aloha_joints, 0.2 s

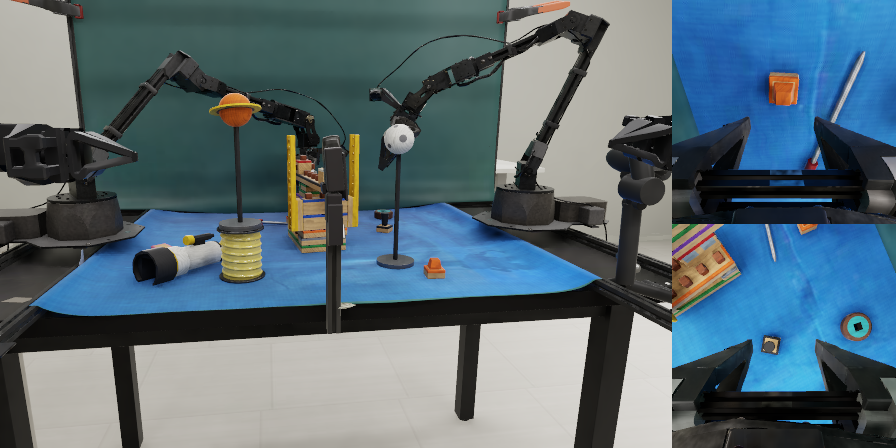R joints -24 -21 45 -2 36 2, 135 -176 166, 22 46 -86, 91 -42 1, 55. L joints 30 42 -26 1 75 29, 263 14 59, 1 2 -100, -100 -1 -1, 55. Camera -979 107 274, 96 -14 -22, -15 -99 0
[0.515, 0.728, -0.445, 0.014, 1.307, 0.498, 0.98, -0.411, -0.372, 0.780, -0.043, 0.633, 0.041, 0.98]

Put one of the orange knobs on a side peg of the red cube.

[0.508, 0.710, -0.448, 0.011, 1.308, 0.502, 1.00, -0.411, -0.370, 0.779, -0.043, 0.633, 0.041, 1.00]
